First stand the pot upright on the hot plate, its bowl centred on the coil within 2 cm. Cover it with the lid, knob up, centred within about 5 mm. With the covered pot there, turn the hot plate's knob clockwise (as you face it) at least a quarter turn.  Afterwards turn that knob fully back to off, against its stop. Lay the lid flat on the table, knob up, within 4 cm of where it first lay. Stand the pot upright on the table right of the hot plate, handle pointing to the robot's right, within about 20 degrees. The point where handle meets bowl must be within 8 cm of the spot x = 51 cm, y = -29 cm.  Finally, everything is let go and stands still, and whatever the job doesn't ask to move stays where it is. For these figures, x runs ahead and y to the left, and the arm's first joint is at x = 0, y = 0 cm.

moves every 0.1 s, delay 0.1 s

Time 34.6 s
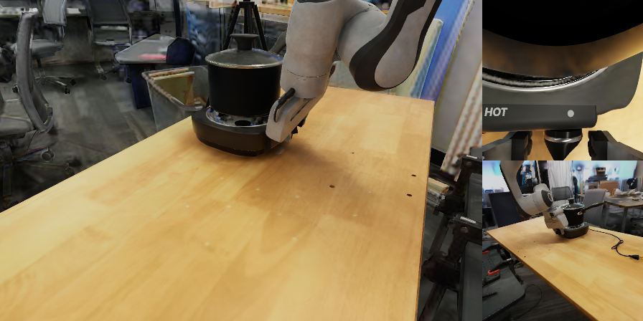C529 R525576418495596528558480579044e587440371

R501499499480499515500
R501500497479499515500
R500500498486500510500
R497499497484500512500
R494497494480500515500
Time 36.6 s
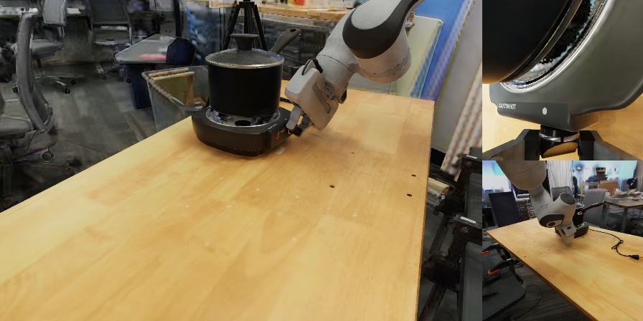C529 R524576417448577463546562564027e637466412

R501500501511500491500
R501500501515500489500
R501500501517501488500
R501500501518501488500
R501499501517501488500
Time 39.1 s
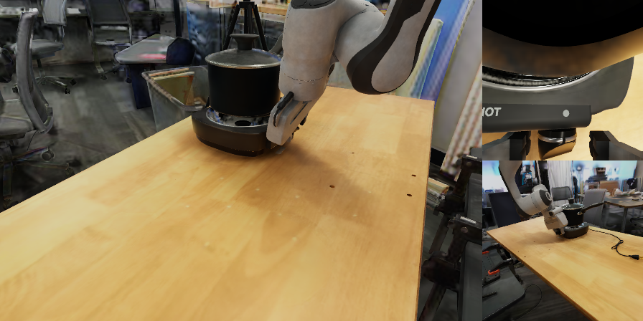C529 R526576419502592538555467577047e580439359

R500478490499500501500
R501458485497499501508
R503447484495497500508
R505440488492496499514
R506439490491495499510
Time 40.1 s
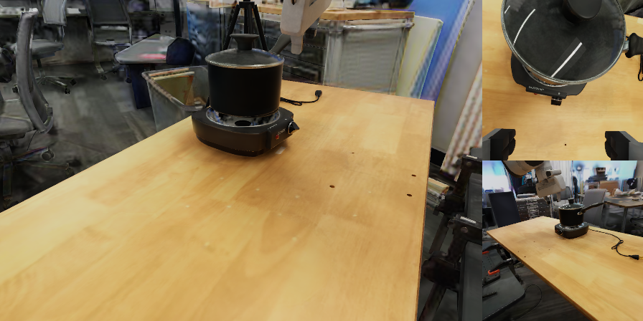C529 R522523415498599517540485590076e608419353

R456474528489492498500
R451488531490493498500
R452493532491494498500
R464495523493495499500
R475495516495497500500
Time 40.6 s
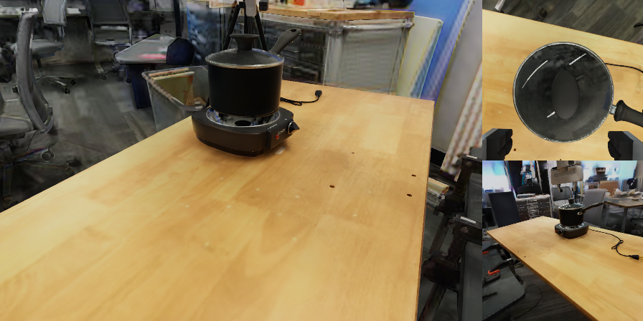C529 R502516428500600503529497596076e597426361

R489497505
R496498498
R500500496
R500499497
R499499498
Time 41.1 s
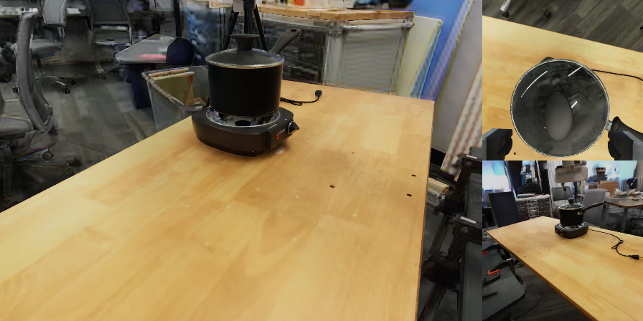C529 R498515431500600500528500596076e592431365

R500500498
R500500498
R500500498
R499499498
R499499498
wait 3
R500512499500498500495
R500524499500497500495
R500536499500497500488
R500538500500496500500
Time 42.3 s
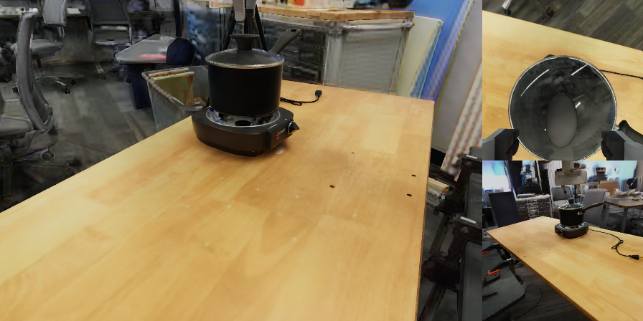C529 R498521430500600500525500597066e591432365

R500526500500497500493
R499515500
R499504500501499500460
R499501500501499500460
R500501501500500500460
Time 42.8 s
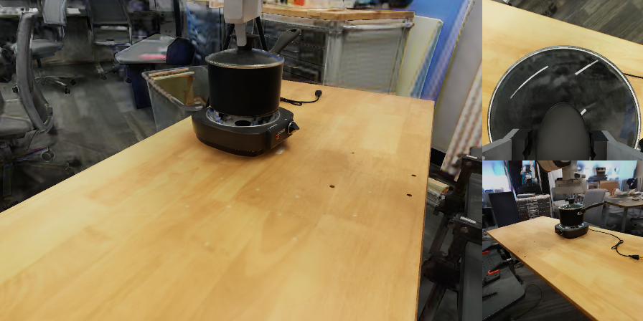C529 R498531430501600499522500598040e589435367

R500501500500500500465
R500501500500500500465
R500501500500500500465
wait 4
R500489500500499500490
R500477500
R507470487500494500490
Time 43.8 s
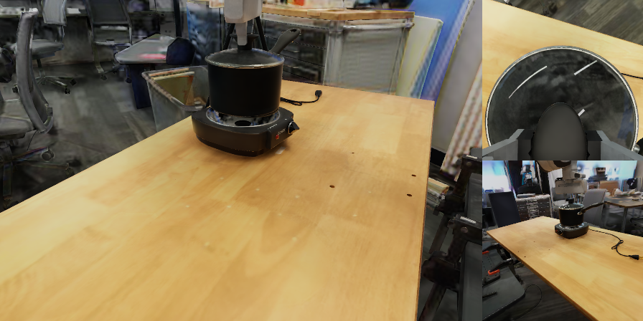C529 R498530430500600499521500598036e590434366

R515471474500490500490
R526487454500489500490
R531496446501488501490
R534499442501488501490
R534497443501488501490
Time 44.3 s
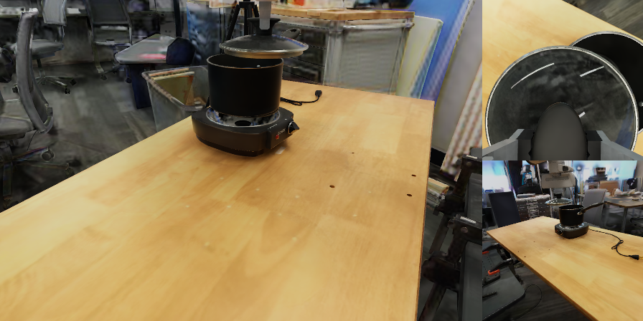C529 R508522411501600499502501600036e602422356

R533498445501488500490
R532502444501487501490
R528519449501485501490
R525532455500484501490
R516551473500485501490
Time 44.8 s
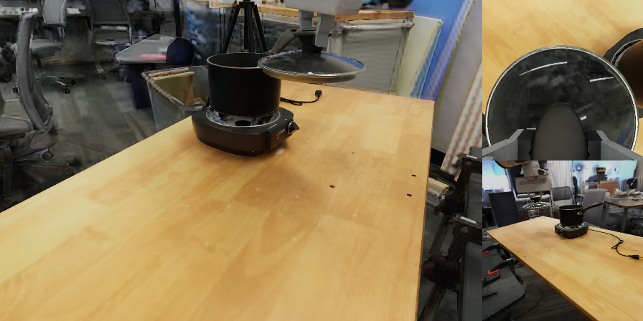C529 R526529380502600500473501596036e614415344

R507559486500487502490
R500564498500490501490
R498565501500493500490
R497558503501496501490
R497552504
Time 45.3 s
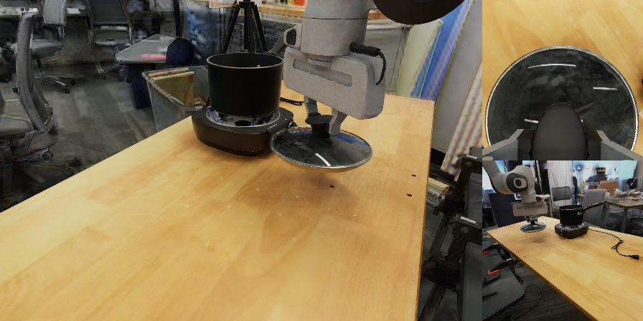C529 R529559376501600499458501591036e601421351

R497536502
R496523502
R496509502
R498506502
R499503501
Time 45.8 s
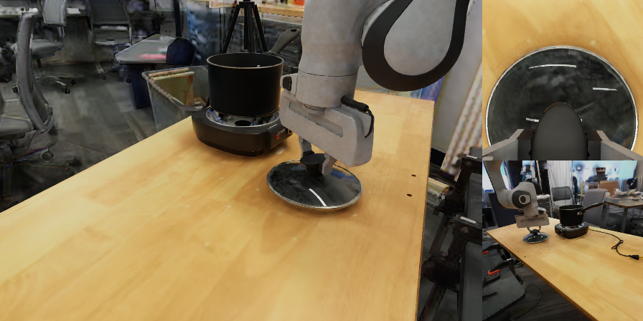C529 R529575376500600499457501590036e589430357

R499501502
R499501502
R499501502
R499501502
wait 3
R499500501500500500514
R499500501500500500512
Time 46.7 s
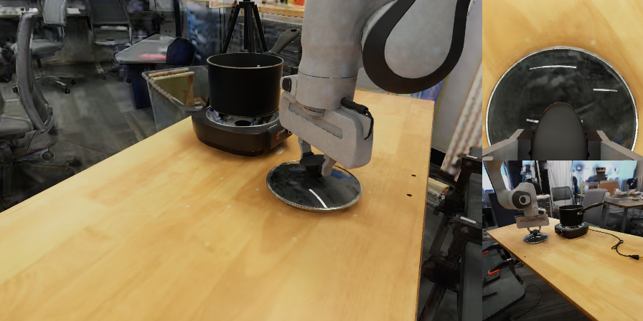C529 R528575376500600500457500590036e589431357

R499500501500500500512
R500499501500500500505
R500487500500500500513
R500475500500500500513
R501456504500499500528
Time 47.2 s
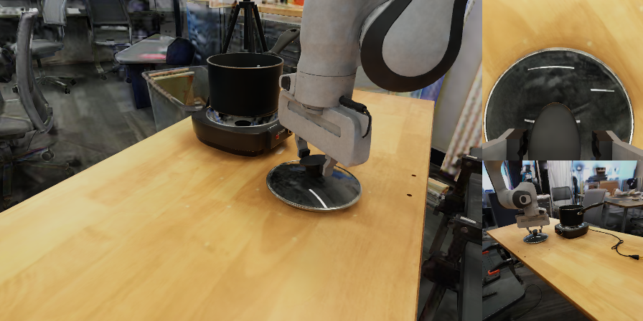C529 R528573377500600500457500590055e590429357

R501446509499498500520
R500445522498495501512
R498449530497492501500
R497454536497491502500
R495454537497491502500
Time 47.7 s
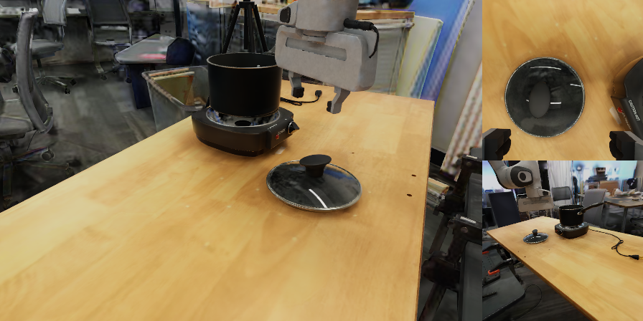C529 R527547388498600499450500586079e606419352

R495458540497491502500
R495463544497490502500
R494473552497490502500
R493479554496490502500
R491489556496490502500
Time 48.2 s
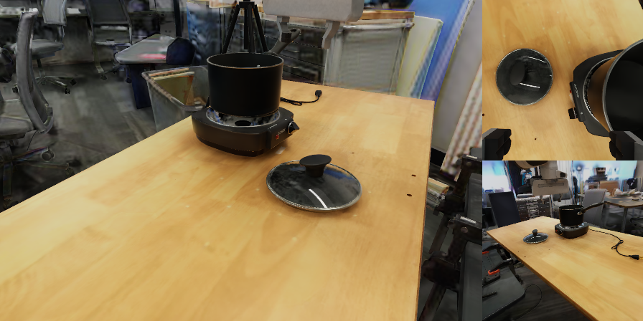C529 R524528413494600495435500576078e611419355

R491495558497490502500
R491500558497491502500
R491503558497491502500
R491502555497491503500
R491502553497492503500
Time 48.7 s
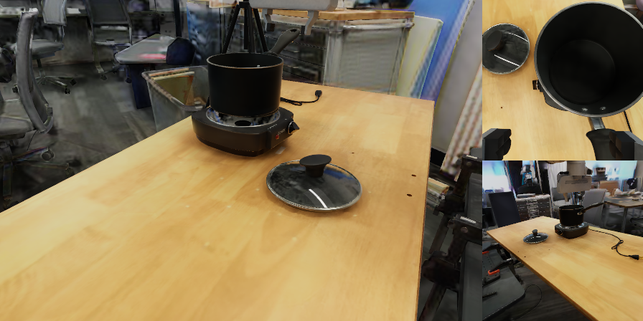C529 R520527444492599489423501564078e603428372

R493500539498494502500
R494499528498495501500
R496498510499497500500
R498497502
R499498497
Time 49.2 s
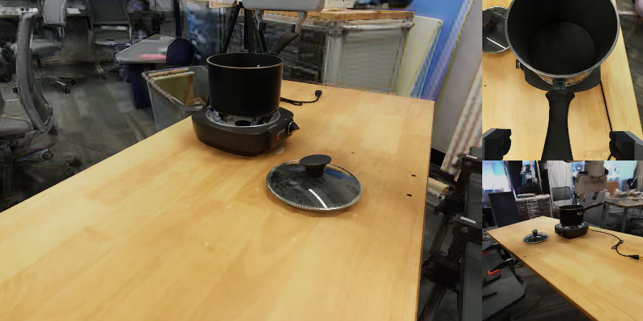C529 R517529460491599486418501557078e599438383

R500498497
R500498498
R500499499
R500499499
hold
R499512497500500500493
R498524494500501500493
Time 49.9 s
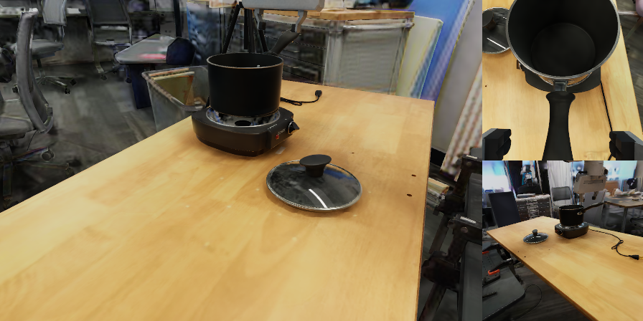C529 R517529459491599486418501557075e598439383

R496537493500501501492
R496538493500501501495
R497526495500501501492
R498515496
R498503498500500501460
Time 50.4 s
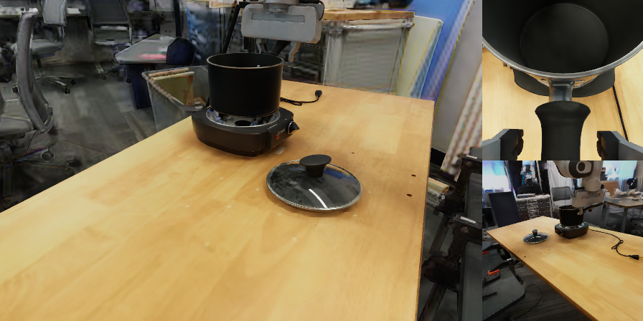C529 R517545456491599486419501558058e596443385

R499500498500500500460
R499499499499500500460
R499499499499500500475
R499499499499500500475
R499499499500500501475
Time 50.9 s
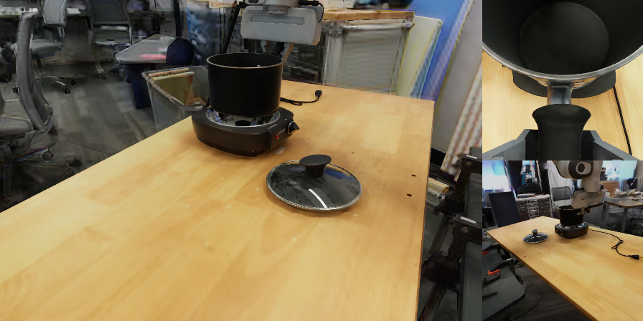C529 R516545456491599486419501558026e596443385

hold
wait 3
R501489499498500501490
R502479500497500502490
R519471506496499502490
R535471511497499502490
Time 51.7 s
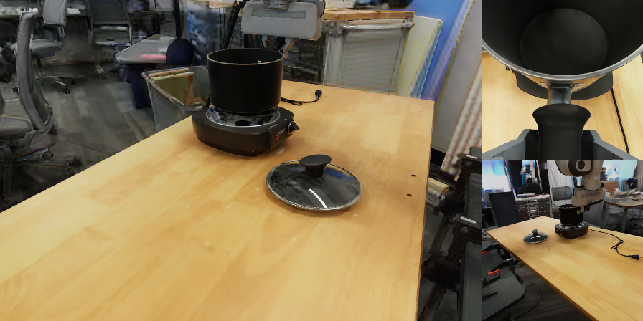C529 R518539457489598484419500558026e599440384

R552485515
R556495515
R555501515
R555499516
R556498516
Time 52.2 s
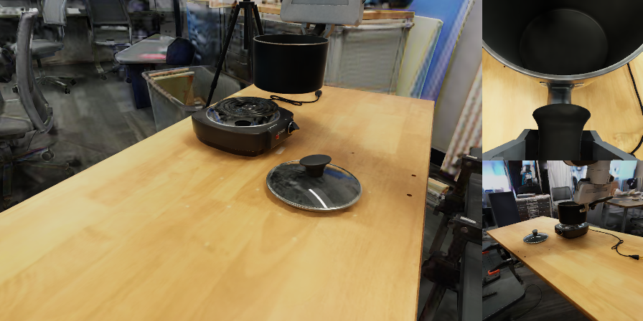C529 R544536465488598482418501558026e609434384

R556499516
R554510516
R551519515
R541535512
R532545510501499500490
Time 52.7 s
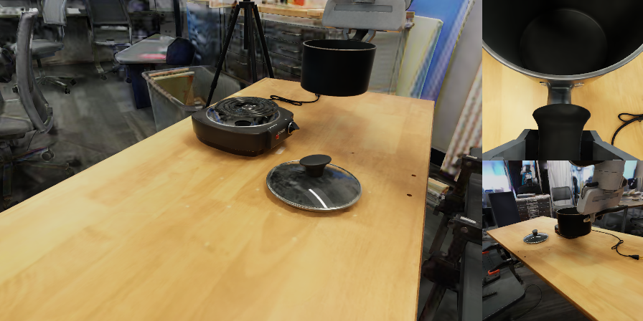C529 R572542473488598482419501558026e617433386

R516547507
R508544504501500499490
R502529502
R501519502
R501508502
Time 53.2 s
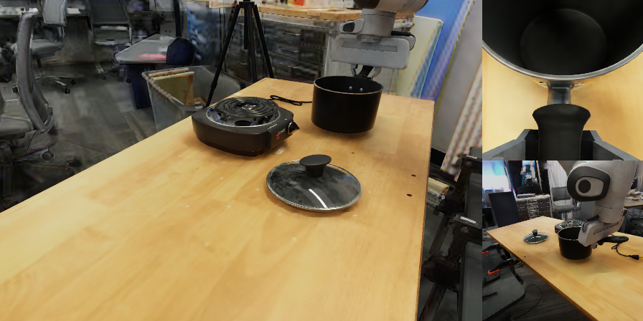C529 R579565475489598483418500558026e617441395

R500504502501499500490
R500502502
hold
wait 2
R500500501500500499516
R500499501500500499516
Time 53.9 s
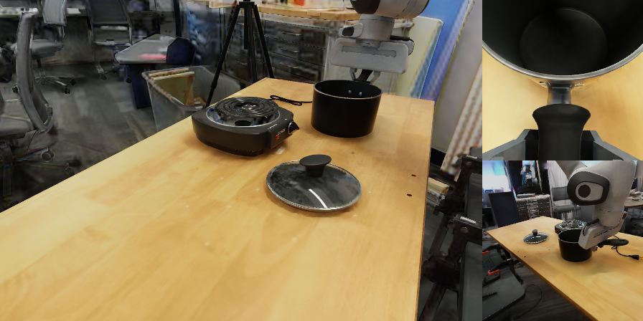C529 R579566476489598484418500557026e617442396

R501499501500500499516
hold
R503488501500500499509
R503477503500500500509
R506458505499500500526
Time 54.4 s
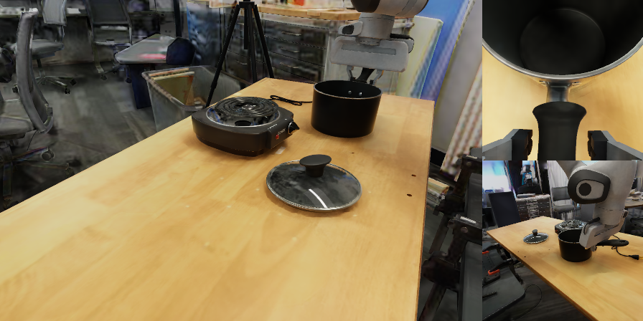C529 R579563477489598485418500557046e617441395

R508451506499500499520
R507459506499500499520
R504472504499500499508
R502491501499500500507
R502499500
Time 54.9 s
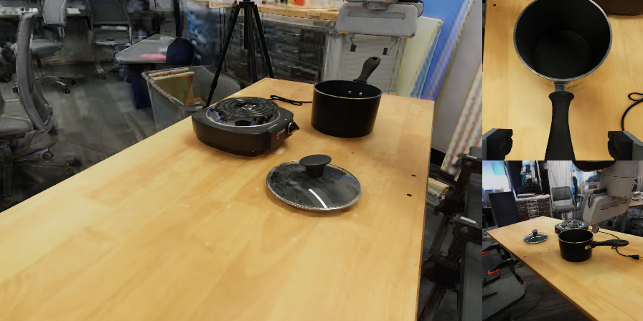C529 R582544479489598484418500557076e620434389

hold
hold
hold
hold
hold
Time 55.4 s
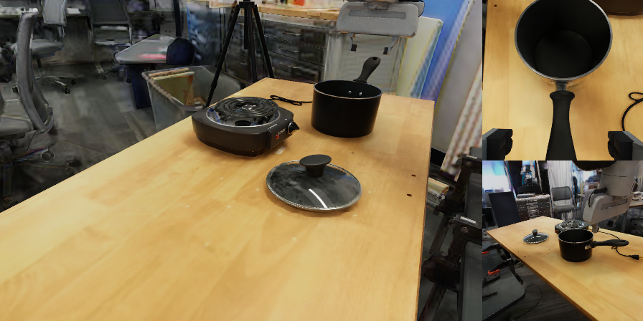C529 R582544479489598484418500557076e620434389

hold
hold
hold
hold
hold
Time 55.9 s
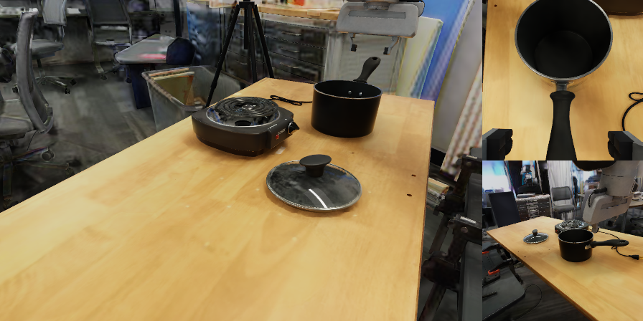C529 R582544479489598484418500557076e620434389

hold
hold
hold
hold
hold
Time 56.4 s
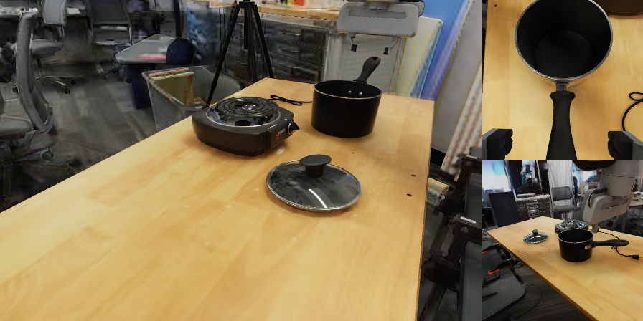C529 R582544479489598484418500557076e620434389

done
